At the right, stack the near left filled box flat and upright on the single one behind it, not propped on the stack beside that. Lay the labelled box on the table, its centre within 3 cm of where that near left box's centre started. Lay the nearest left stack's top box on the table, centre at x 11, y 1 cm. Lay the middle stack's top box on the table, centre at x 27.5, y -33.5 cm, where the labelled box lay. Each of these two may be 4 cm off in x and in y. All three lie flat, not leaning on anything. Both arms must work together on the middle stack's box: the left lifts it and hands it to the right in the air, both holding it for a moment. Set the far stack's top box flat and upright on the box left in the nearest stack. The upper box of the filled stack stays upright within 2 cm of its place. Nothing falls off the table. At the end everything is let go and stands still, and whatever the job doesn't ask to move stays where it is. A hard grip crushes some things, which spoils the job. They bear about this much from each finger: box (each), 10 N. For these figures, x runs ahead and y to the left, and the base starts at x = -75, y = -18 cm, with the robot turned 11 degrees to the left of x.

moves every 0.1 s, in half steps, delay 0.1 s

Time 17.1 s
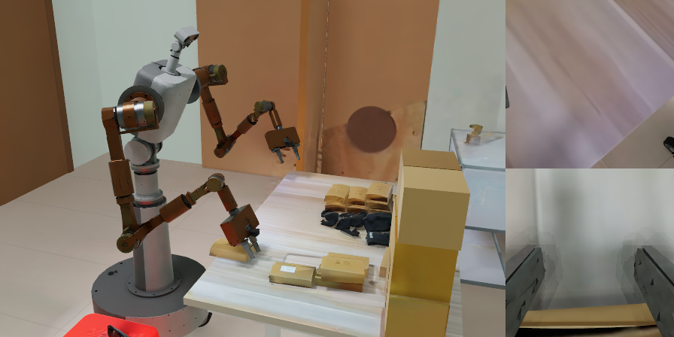C520 R505722630544587480457500410040e404702629 L549698806532579448414500449084e472696877 E500542

R509484496
R510476498500500500512
R504472499500500500512
R500472500
R500472500
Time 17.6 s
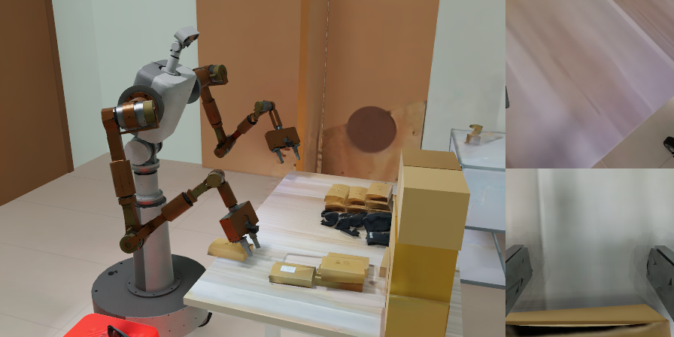C520 R505717629543588479457500410052e407702628 L549698806532579448414500449084e472696877 E500542

R502472500
R502480500
R500492500
hold
hold
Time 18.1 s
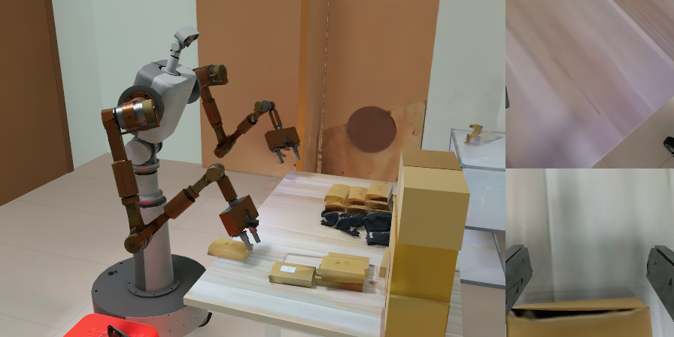C520 R505713629543588479457500410052e410702627 L549698806532579448414500449084e472696877 E500542

hold
R502502500e500500500
R502504501491498498500e496500499
R503504505481496496500e488500495
R506506509473492492500e482500492
R507504513468488487500e473500488
R507500523464484486500e470500486
R506492536459478483500e468500485
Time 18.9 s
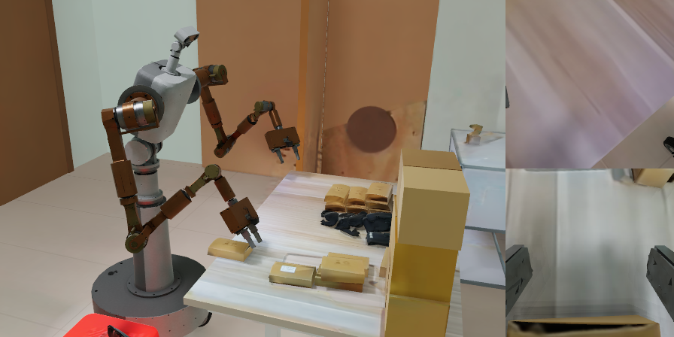C520 R508713633554575462465480409052e405702625 L549698806532579448414500449084e472696877 E500542

R503484549458474477500e462498480
R498478570459466473500e460496477
R490472589461462472500e460496477
R479466604463458472500e464494478
R467466621466454471500e463492476
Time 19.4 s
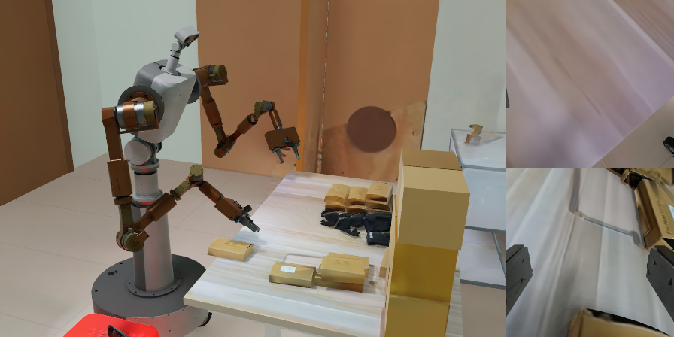C520 R506706653582542461484451414052e396701619 L549698806532579448414500449084e472696877 E500542

R452466628470452470500e465492475
R440466629475452473500e470492476
R434468622480456476500e475492479
R433472608485462479500e477492483
R435478591488466484500e482494486
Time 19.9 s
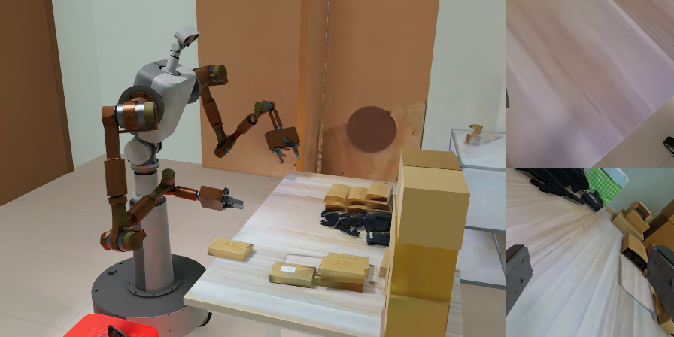C520 R491696686599513493503434425052e388699613 L549698806532579448414500449084e472696877 E500542

R448486566491476490500e487494487
R468492538496486493500e492498494
R489498513e497498497
hold
hold
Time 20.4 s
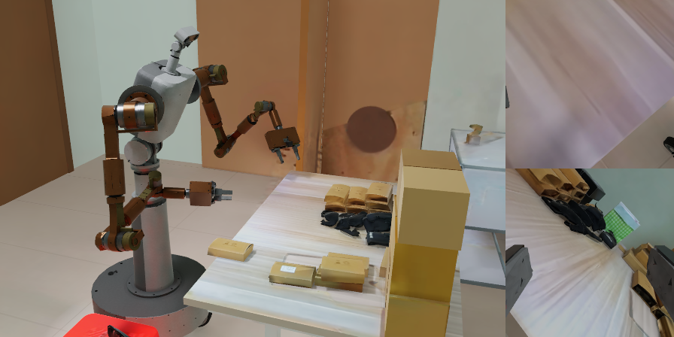C520 R483694695600507505509431428052e384698611 L549698806532579448414500449084e472696877 E500542

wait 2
R496522472486508503500e486496495
R474576399452526507500e452482480
R438614325419540513500e419464461
R405610294401542515500e405452454
R394578317409536515500e415450460
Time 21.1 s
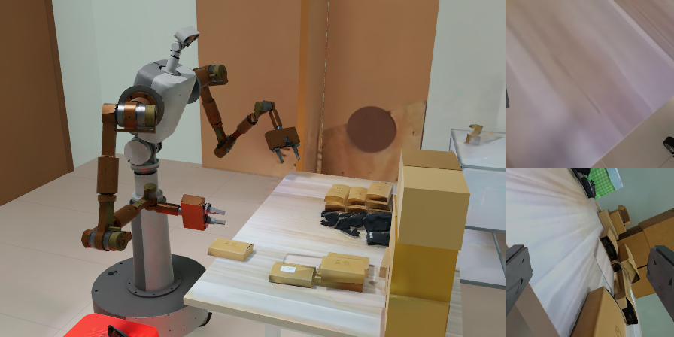C520 R472714663596509475502404472052e374693606 L549698806532579448414500448084e472696877 E500542

R421540381441522510500e443464474
R465512455478508503500e475484489
R494502491
hold
hold
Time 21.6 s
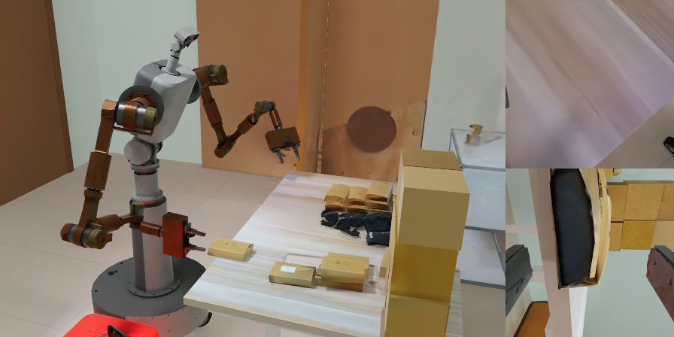C520 R460720647593505463505400498052e363687602 L550698806531579448414500449084e473696876 E500542

hold
R510504500
R522508499
R527508500
R527508500e491500513
R518506500e481496515
R517500494
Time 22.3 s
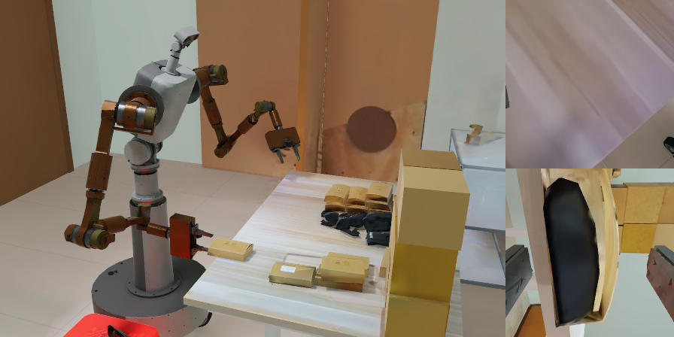C520 R467721647593504463504400498052e365689603 L549698806532579448414500449084e473696876 E500542

R520500491
R521500493
R515500494
R511500495
R507500496
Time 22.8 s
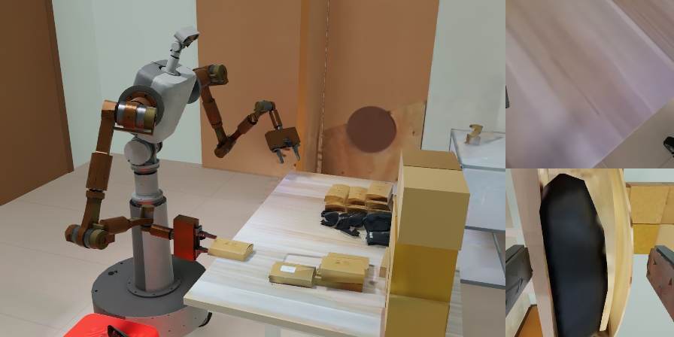C520 R471721645593505463505400498052e365689603 L549698806532579448414500449084e473696876 E500542

R504500499
hold
hold
R500500500500498502495
R500500500500498502495
R500500498500500500495
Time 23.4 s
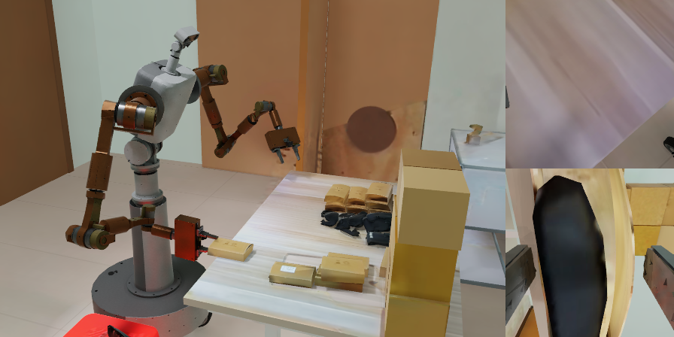C520 R471721645593505463505400498048e366689603 L549698806532579448414500449084e473696876 E500542

R502500500500500500495
R500500500500500500495
R500500500500500500495e493498504
R500500500500500500495
R500500500500500500495
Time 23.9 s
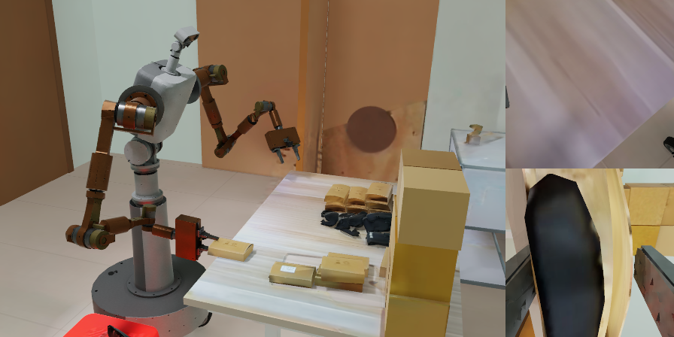C520 R472721645593505463505400498038e366689603 L549698806532579448414500449084e473696876 E500542

R500500500500500500495
R500500500500500500495
R500500500500500500495
hold
hold
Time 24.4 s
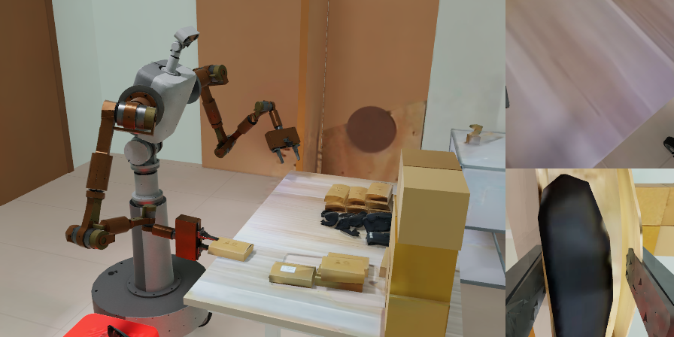C520 R472721645593505463505400498032e366689603 L549698806532579448414500449084e473696876 E500542

hold
R500500500500500500495
R500500500500500500509
hold
hold
hold
